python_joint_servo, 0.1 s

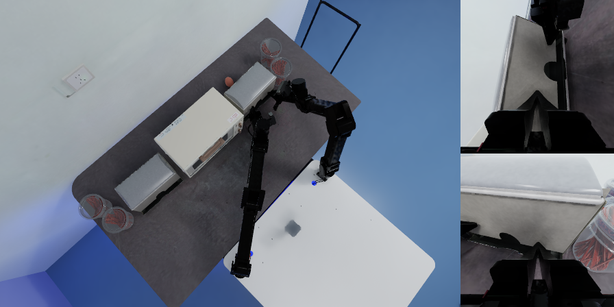R joints -24 109 56 18 -33 -22, 468 -412 65, 83 22 -51, 25 -97 -2, 0. L joints -57 163 144 3 -18 70, 468 -282 93, 77 -57 -28, -37 -4 -93, 0. Camera 154 203 1314, 18 -19 -96, -72 -69 0
right.servo_j([-0.425, 1.898, 0.970, 0.309, -0.580, -0.376])
right.gripper.move(0.000)
left.servo_j([-0.987, 2.839, 2.516, 0.059, -0.323, 1.227])
left.gripper.move(0.000)

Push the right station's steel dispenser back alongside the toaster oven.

right.servo_j([-0.425, 1.906, 0.965, 0.344, -0.573, -0.373])
left.servo_j([-0.984, 2.845, 2.505, 0.071, -0.336, 1.237])
